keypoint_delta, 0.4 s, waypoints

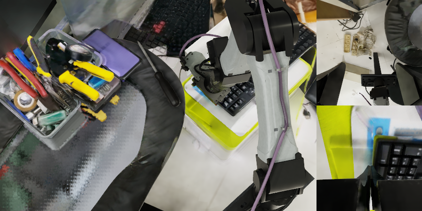R 161 1034 482, -21 94 27, 66 -7 75, 0. L -459 513 -72, -30 89 35, 76 0 65, 87. Camera 1215, 0 92 40, 100 0 0

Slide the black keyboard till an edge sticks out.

R516500514500502497500502497 L500500500
